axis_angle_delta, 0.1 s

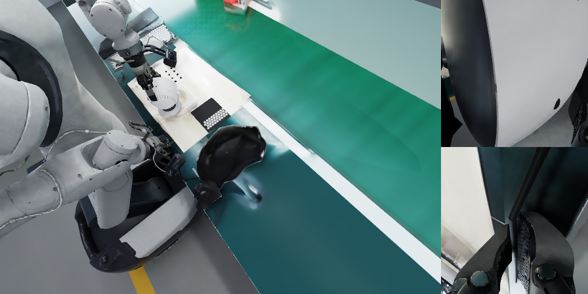R 143 -143 11, 45 27 -85, -88 -3 -47, 3. L 224 -2 129, -8 -15 -99, -43 -89 17, 75. Camera 187 -578 625, 14 43 -89, 78 -60 -16

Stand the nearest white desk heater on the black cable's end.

right position: 0.0 0.0 0.0; gripper: 0.0
left position: -2.6 -1.3 -0.1; rotation: -0.09 -0.03 -1.00 5.6; gripper: 3.5
